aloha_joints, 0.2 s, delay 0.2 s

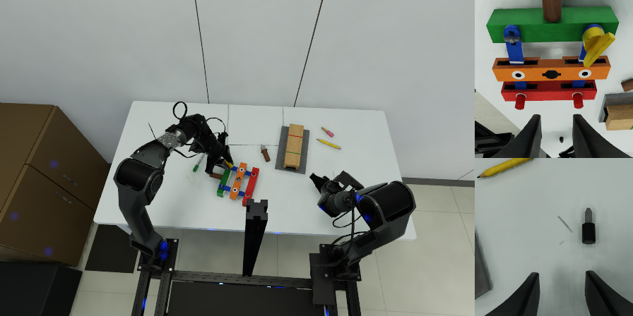R joints 27 90 -13 63 -36 1, 268 -301 48, 64 -24 -73, -58 -78 -25, 37. L joints -21 102 -75 -31 66 -83, 289 83 148, -13 -48 -87, 96 -27 0, 25. Camera -179 21 1016, 49 3 -87, 4 -100 -1
[-0.362, 1.782, -1.303, -0.541, 1.144, -1.455, 0.25, 0.471, 1.571, -0.224, 1.105, -0.624, 0.023, 0.37]

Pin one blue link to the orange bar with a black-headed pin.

[-0.362, 1.782, -1.303, -0.541, 1.144, -1.455, 0.26, 0.559, 1.668, -0.269, 1.344, -0.772, -0.148, 0.37]
